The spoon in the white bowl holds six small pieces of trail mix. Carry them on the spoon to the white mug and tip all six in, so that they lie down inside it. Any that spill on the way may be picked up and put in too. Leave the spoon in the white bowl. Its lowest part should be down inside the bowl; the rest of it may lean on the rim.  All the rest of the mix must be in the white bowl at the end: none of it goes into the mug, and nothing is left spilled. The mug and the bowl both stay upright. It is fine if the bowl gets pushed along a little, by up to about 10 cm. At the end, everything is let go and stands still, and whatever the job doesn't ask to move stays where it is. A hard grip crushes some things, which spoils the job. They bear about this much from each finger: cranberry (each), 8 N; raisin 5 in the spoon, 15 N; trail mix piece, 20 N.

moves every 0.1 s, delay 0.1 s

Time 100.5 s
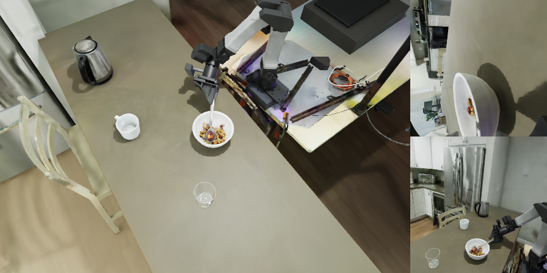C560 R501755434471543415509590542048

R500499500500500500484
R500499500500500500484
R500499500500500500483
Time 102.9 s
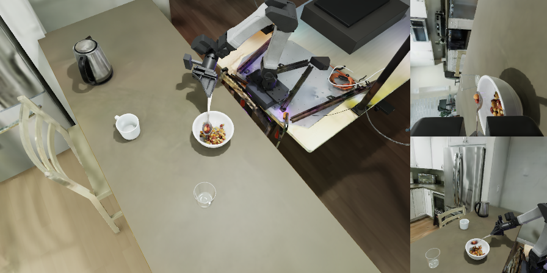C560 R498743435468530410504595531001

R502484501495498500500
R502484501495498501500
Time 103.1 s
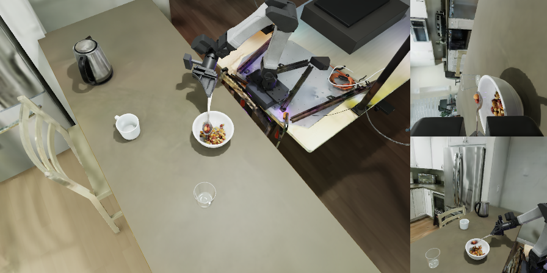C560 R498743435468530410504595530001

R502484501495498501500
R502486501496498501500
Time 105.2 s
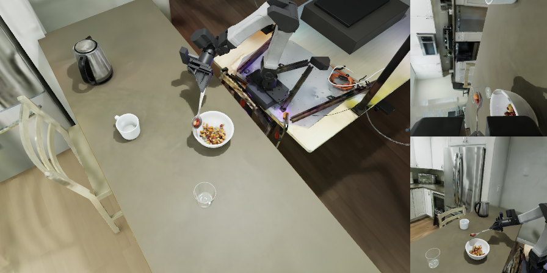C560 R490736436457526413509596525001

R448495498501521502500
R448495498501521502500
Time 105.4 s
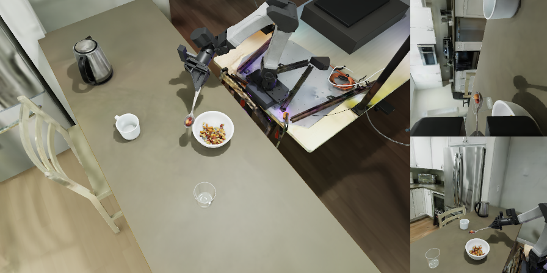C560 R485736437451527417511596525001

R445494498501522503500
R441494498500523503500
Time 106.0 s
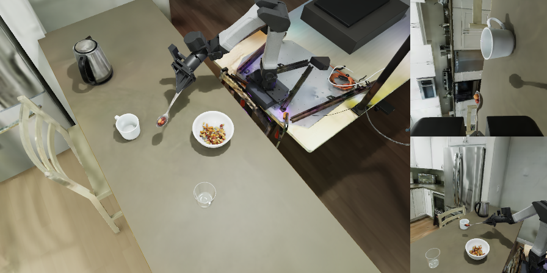C560 R466736434432530433519595523001

R447498497500522504500
R451498499500521504500
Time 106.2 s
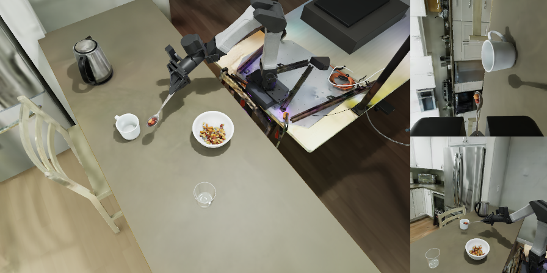C560 R459736433426530440521595522001

R455498499500519504500
R465497500499515504500
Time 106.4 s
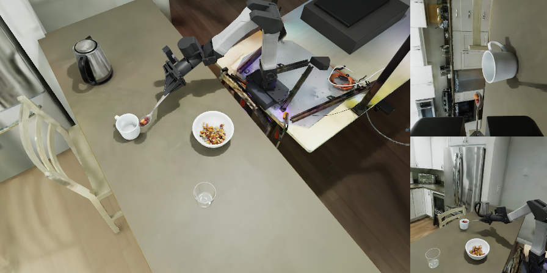C560 R453737432422531446523595521001

R469497500499513504500
R473497499499511504500
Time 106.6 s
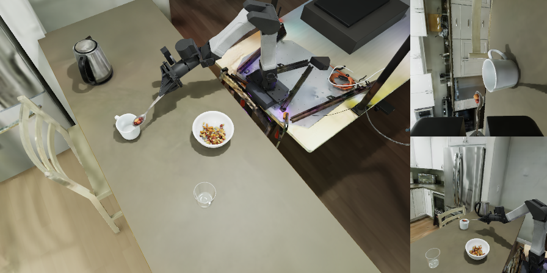C560 R450737432419531451524595521001

R474497498499510504500
R477497497499509504500
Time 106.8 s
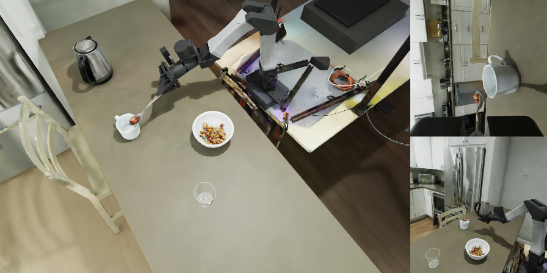C560 R447738433417531454525595520001

R478497497499508504500
R482497497499507504500
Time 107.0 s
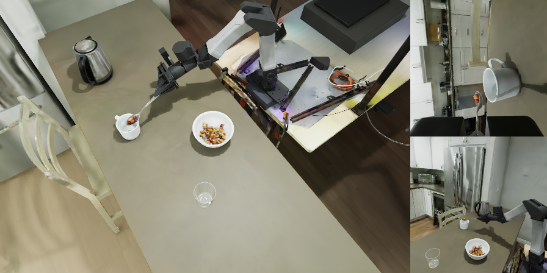C560 R445738432416532456525595519001

R482497497499507504500
R482498497499507504500
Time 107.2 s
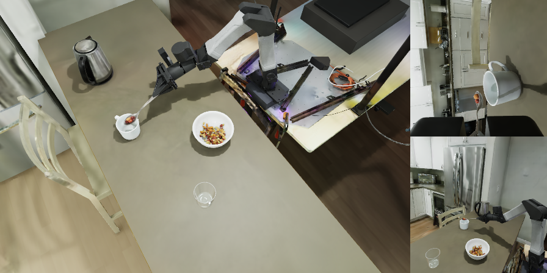C560 R444738432415532458526595519001

R481498496499506505500
R484497497499505505500
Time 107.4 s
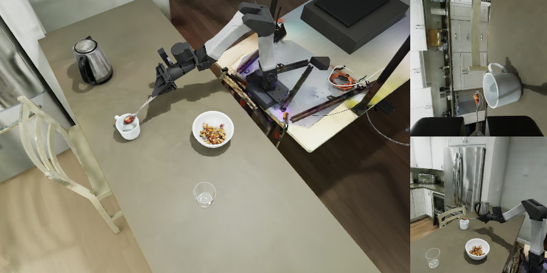C560 R443739432414532460526595519001

R487496497499504504500
R489495497499504504500
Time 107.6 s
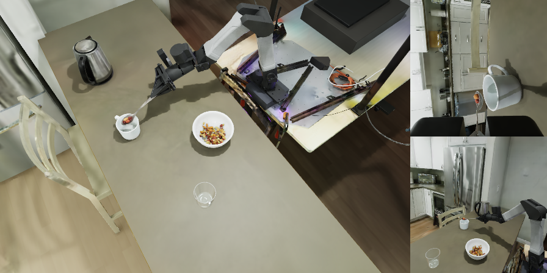C560 R442739432414532461526595519001

R489494497499503504500
R490495497499503504500
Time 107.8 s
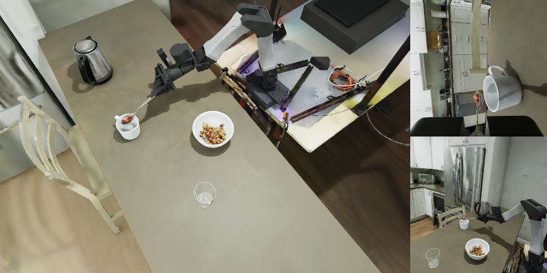C560 R441739432413532461526595519001

R491496496498503504500
R492497497499502504500
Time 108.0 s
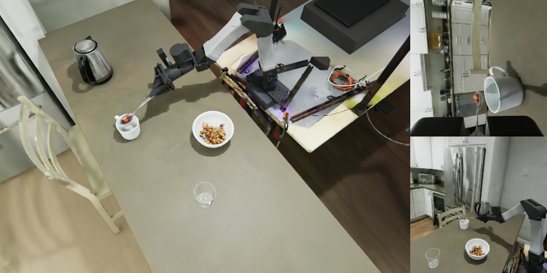C560 R440738432413531462525595518001

R495498498499502503500
R497497500
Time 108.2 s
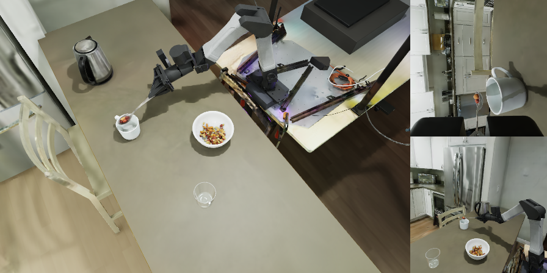C560 R440739431412529462524595518001

R498497501
R499498500
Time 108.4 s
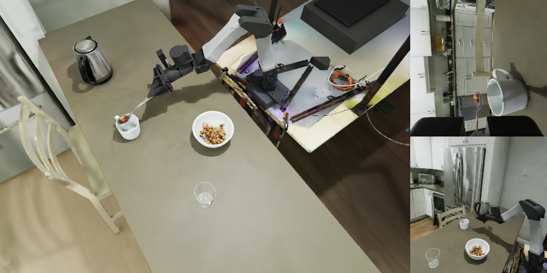C560 R439738431411528463523596517001

hold
hold
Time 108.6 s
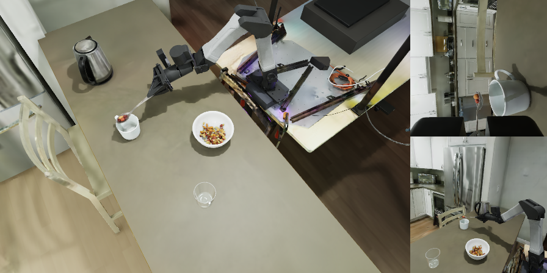C560 R439738431411527464523596517001

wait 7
R501500499503499500500
R502500499506499501500
R503500498513499503500
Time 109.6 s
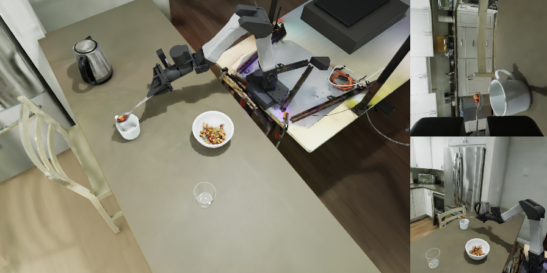C560 R438737431411527463522596517001

R505502498519499505500
R506504499524499506500
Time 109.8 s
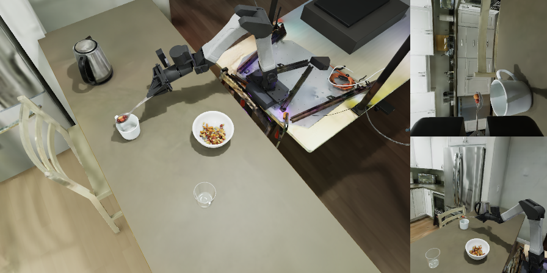C560 R438737430411527464520596521001

R506503501527499507500
R505501502528499508500
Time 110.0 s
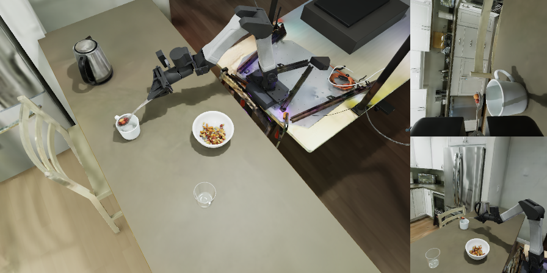C560 R439739429411528465517593531001

R504498503529499509500
R504493502529498510500
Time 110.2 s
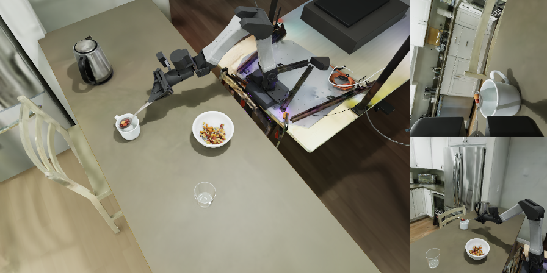C560 R440742428410530467514589543001

R503490502529497510500
R503488502529496510500
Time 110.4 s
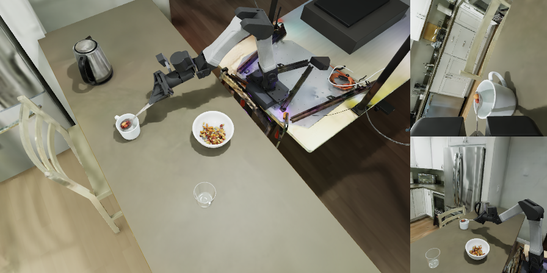C560 R440743427410531469510584554001

R502486503529496510500
R503486503529495509500
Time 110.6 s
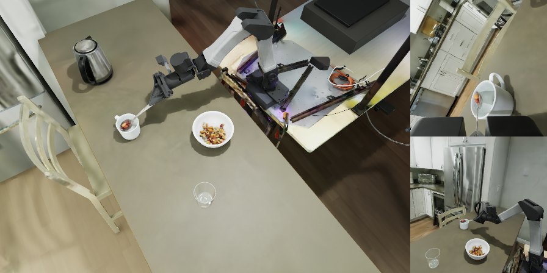C560 R440743426409531471505577564001

R504487503529495509500
R504488503529494508500
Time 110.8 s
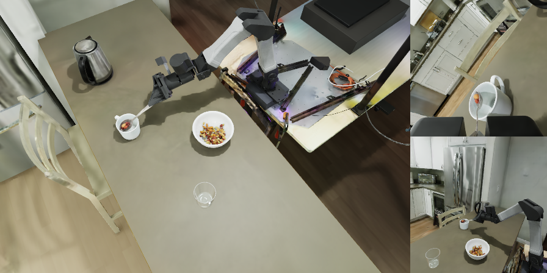C560 R439743425409531472500568573001

R504488503528494508500
R504487503528493508500
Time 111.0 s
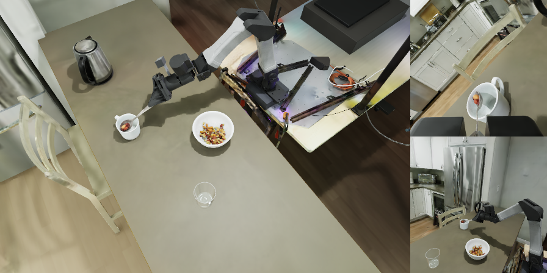C560 R439742424409531472495558581001

R504487503529492507500
R504488503529491506500
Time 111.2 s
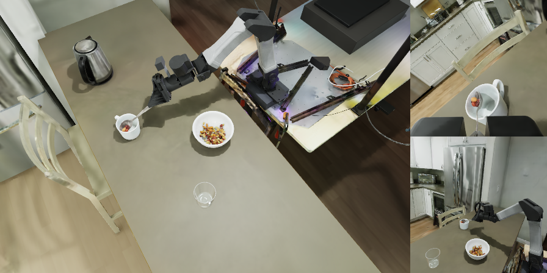C560 R439742424409531472489548587001

R504488503529491506500
R504489504529490505500
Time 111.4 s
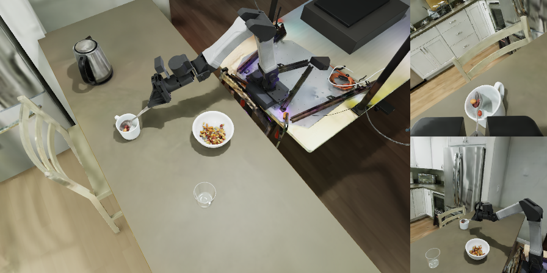C560 R439741423410531471484537591001

R504491504529489504500
R504492504529489503500
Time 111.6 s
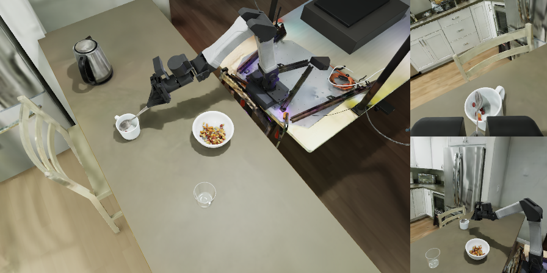C560 R439739422410532470478525594001

R504493504529488502500
R505497504526488500500
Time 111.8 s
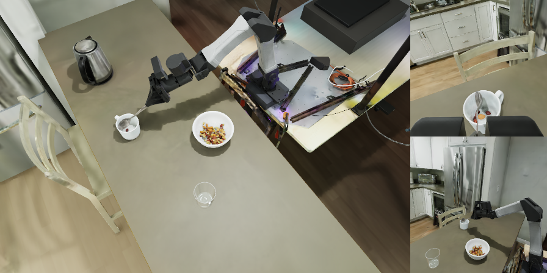C560 R438737422411533469472514595001

R506502504523489499500
R507506505517492497500
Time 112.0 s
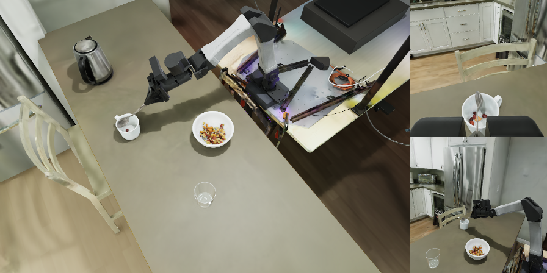C560 R437735422411534469468503595001

R508510504512494496500
R508511503509496496500
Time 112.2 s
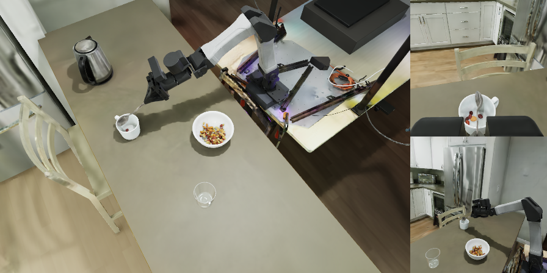C560 R437734422412536469466497594001

R507509502506496497500
R506507501505497497500
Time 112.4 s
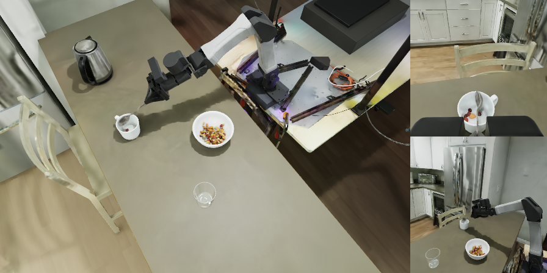C560 R438735423412537469465495594001

R506507501505497497500
R505506501504497497500
